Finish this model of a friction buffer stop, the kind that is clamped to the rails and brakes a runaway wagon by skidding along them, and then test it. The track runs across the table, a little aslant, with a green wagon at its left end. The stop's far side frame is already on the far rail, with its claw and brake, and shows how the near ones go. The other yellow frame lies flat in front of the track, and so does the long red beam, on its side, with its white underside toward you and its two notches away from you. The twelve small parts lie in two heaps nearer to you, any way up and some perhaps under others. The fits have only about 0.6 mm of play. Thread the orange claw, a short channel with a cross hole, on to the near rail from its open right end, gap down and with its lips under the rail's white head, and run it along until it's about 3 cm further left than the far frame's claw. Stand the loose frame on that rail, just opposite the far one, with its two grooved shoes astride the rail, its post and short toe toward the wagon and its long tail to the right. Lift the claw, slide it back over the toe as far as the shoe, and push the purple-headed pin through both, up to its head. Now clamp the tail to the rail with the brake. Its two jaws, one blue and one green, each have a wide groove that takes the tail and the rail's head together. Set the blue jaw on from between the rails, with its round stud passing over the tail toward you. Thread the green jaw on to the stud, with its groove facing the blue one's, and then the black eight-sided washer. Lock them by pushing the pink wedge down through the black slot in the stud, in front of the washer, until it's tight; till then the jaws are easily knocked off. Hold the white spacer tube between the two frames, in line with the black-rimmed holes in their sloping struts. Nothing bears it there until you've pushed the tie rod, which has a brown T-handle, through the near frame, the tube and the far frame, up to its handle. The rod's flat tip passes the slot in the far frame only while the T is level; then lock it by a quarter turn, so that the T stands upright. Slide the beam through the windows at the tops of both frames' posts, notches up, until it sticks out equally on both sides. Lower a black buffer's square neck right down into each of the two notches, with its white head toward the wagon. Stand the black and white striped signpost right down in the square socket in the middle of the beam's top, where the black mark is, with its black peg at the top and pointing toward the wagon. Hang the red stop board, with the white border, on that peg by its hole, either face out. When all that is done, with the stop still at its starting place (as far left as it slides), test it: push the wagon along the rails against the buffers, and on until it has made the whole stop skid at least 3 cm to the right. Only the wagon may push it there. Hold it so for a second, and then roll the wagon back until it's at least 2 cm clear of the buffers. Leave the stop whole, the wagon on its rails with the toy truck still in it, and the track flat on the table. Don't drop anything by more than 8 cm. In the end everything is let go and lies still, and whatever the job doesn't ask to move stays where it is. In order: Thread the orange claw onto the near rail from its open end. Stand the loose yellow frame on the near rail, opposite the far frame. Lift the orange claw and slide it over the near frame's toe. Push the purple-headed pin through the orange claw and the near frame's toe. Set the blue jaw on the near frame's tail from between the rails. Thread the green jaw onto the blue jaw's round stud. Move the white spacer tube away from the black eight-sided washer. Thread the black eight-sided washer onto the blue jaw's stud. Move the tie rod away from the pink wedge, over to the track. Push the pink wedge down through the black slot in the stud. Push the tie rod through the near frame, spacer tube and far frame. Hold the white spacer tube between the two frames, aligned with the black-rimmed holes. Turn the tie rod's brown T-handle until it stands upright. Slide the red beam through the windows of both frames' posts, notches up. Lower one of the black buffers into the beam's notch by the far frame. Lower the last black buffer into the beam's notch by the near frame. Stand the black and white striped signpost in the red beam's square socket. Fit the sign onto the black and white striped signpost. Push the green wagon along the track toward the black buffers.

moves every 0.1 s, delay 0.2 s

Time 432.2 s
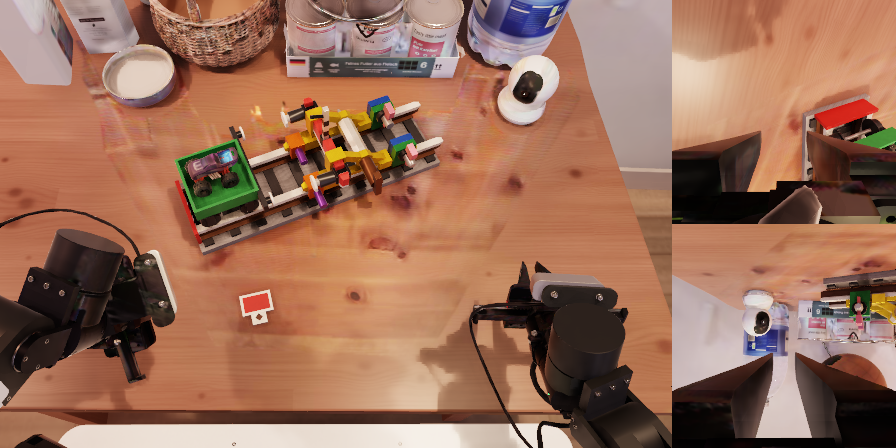C564 R567661316505544590400503504016 L443669307511588546469459586035

R530500478492506502500 L514506499495516506500
R529500477491507502500 L517507499495519507500
R521499482493504502500 L518508498495520507500
R514499487495503501500 L517508498495520507500
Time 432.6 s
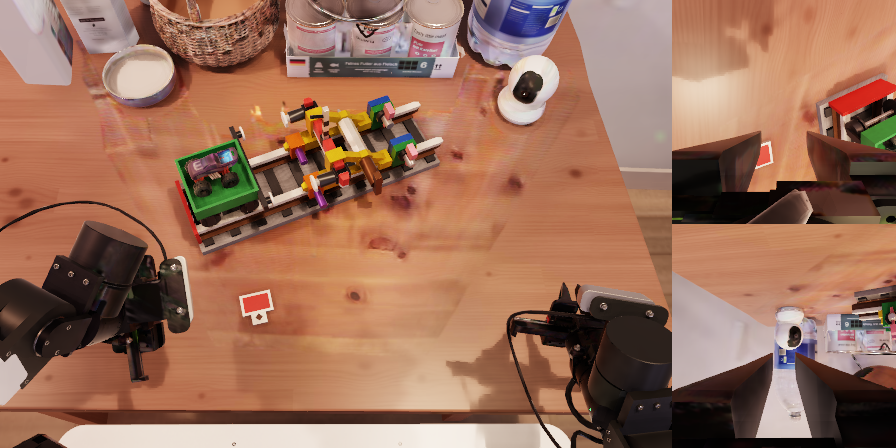C564 R579661308514552584401501516016 L447670308512591540487461591035

R505497493 L517508498494521507500
R501496498 L517509498494521507500
R500495500 L517509497494521507500
R500494500 L517508497494521507500
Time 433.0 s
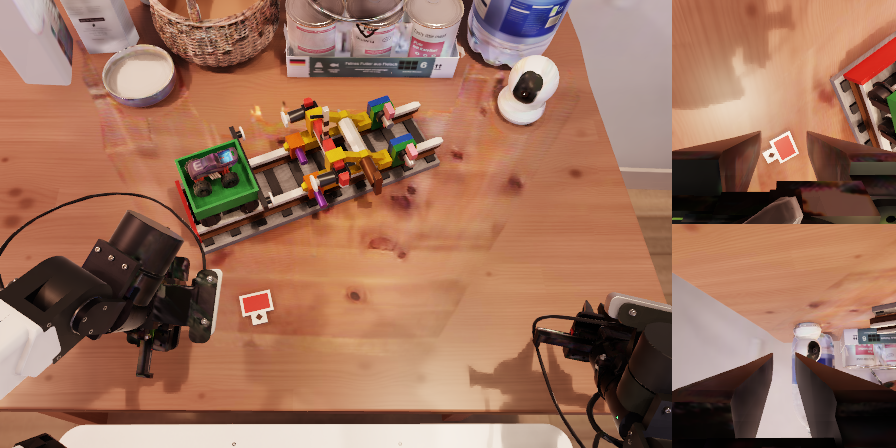C564 R584662304517559579402500521016 L453673308512594532514466593035

R500494501 L516508497494521506500
R499494501 L516509496494521506500
R500496501 L515510496494522506500
R500497500 L515510496494522506500
